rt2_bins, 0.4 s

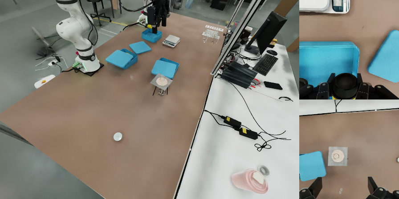R 603 -536 501, 17 -1 -99, -5 -100 0, 87. L 247 222 141, -21 -23 -95, -1 -97 23, 44. Camera 828 -1101 776, -23 55 -80, 88 46 7

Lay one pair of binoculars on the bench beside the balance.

0 128 128 128 128 128 128 2 180 178 123 128 128 128 242
